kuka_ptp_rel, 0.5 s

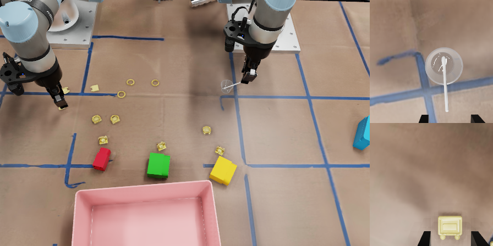R joints 81 -90 143 -144 -90 54, 356 -296 30, 0 1 -100, -89 -46 -1, 36. L joints -86 -74 -145 -52 89 105, 294 256 84, 0 -3 -100, -98 18 0, 36. Camera 866 16 804, -49 6 -87, 2 100 6

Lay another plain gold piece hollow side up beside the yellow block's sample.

R: PTP_REL {A1 -0.22, A2 1.30, A3 -0.11, A4 -0.85, A5 -0.12, A6 -0.17}
R: GRIP(29.9)
L: GRIP(36.5)
